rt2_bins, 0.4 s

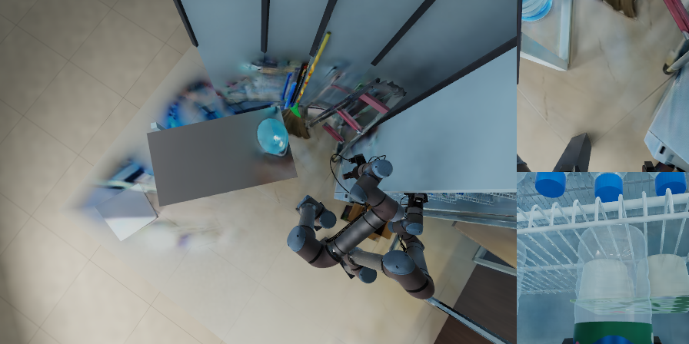R 579 71 172, 81 47 -36, -51 86 0, 52. L 197 406 357, 0 0 -100, 94 -34 0, 50. Camera -272 614 1488, 6 9 -99, 82 -58 0

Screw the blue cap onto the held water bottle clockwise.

0 128 128 128 128 128 128 215 128 128 128 128 128 128 108
